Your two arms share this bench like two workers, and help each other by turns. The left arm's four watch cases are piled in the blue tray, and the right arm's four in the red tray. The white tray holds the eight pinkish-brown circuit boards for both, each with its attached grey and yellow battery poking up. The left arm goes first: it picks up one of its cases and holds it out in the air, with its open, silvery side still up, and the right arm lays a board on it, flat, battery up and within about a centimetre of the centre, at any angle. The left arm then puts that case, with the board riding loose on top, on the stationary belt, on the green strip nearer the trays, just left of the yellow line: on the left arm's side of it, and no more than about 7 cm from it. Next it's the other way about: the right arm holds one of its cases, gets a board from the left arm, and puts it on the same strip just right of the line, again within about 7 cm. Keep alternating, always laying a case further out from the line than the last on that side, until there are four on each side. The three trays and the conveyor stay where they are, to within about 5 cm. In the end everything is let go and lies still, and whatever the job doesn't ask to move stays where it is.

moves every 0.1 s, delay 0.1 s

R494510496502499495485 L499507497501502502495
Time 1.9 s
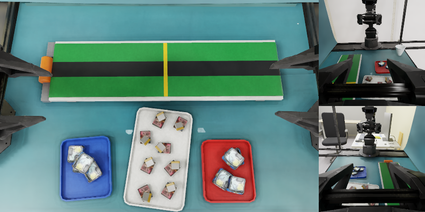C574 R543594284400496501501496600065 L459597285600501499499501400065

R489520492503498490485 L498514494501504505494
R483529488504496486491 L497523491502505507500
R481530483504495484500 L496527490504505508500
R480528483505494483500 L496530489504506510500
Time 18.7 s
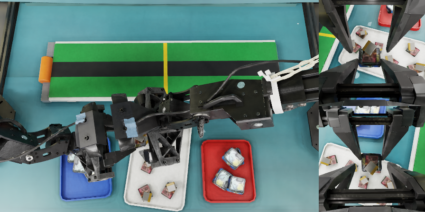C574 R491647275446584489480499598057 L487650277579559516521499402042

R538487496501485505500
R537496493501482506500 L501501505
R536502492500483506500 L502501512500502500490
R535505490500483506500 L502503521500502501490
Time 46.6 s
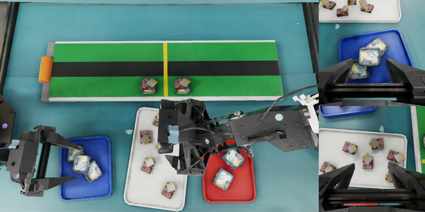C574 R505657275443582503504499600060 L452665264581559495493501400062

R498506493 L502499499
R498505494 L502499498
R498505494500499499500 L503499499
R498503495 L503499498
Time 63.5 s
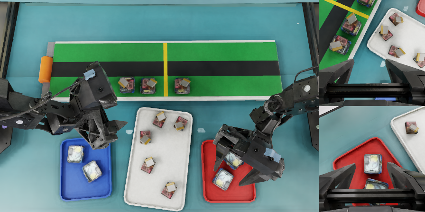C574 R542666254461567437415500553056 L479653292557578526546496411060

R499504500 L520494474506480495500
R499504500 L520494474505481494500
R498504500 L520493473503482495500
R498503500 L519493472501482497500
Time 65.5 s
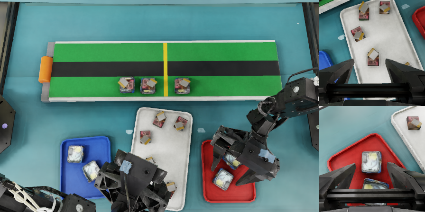C574 R541670254461567437415500553056 L492660262523578558591503459060

L506491501500498497500
L507490501499498497500
L506490501500499497500
L506490502500499497500
L505491501500499497500
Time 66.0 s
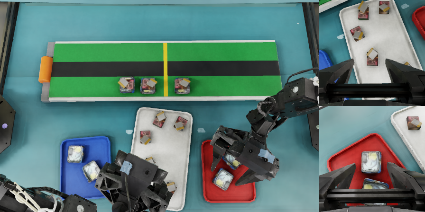C574 R541670254461567437415500553056 L493660261523578558591503460060

L504492501
L503494501
L502495501
L501496501
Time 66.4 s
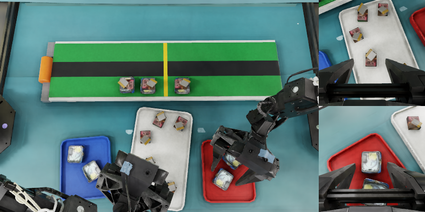C574 R541670254461567437415500553056 L494659261524577559592502460060

L501498501
L501498500
hold
hold
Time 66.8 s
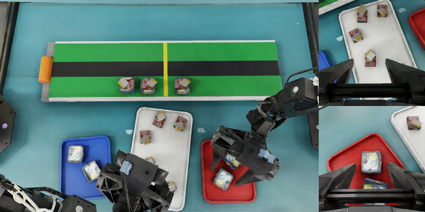C574 R541670254461567437415500553056 L494658261525577559592501460060

hold
hold
R500500500500501500460 L500503501500500500486
R500499500500501500460 L500505501499499500486
R500500500500500500460 L500508501499500500491
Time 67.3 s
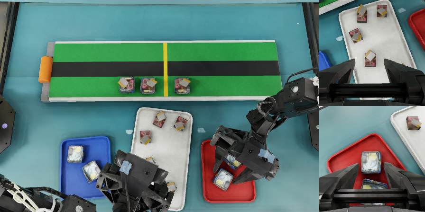C574 R541670254460567437415500553040 L494658261525577558592500460051

R501500499500500500464 L499511501
R502500499500500499464 L498513501
R500500500500500500464 L497515502
R500488500500502499490 L496518503501499502500
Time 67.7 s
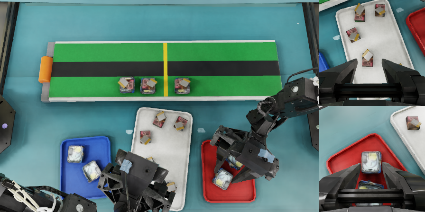C574 R541670254460567437415500553037 L495659261527578557592497460046

R500475500 L495520503501499503500
R491467506501508501490 L495518503501500503500
R483468512501512501490 L495518503501500503500
R483476511501511501490 L495516503502500503500
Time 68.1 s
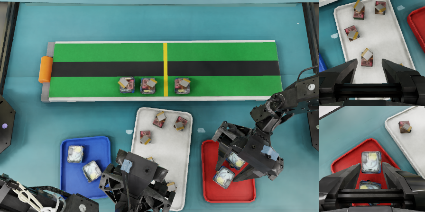C574 R541664255458567439418502558037 L495661261527578556592497461046

R475483516501512502490 L495516503502500503500
R468489521501513501490 L495516504502500503500
R469492522501513501490 L495515504502500503500
R468493524500514501490 L495515503501500503500
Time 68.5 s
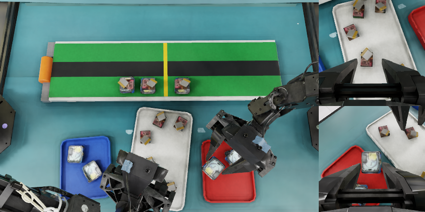C574 R532657261448567447429500570037 L495663261527578556592497461046

R468495523500514500490 L495514503501500503500
R469495523500514500490 L495514503502500503500
R479496515500509500490 L494514503502500504500
R482497512500507501490 L494513503502500504500
